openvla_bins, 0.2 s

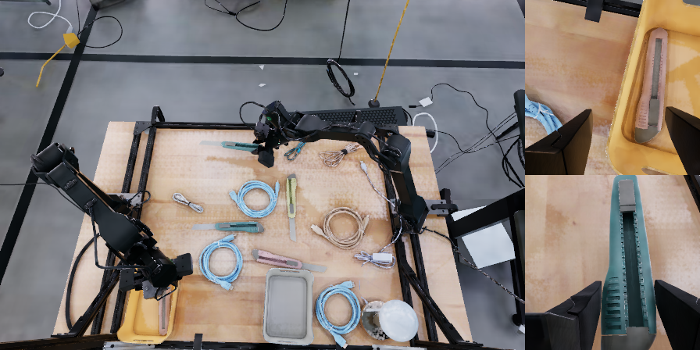R -26 -95 1101, -68 23 70, 13 -89 43, 35. L -259 299 855, 12 73 67, -97 24 -9, 47. Camera 1033, 0 -41 -91

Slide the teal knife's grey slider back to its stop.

129 135 122 128 128 127 0 135 123 129 123 128 112 154
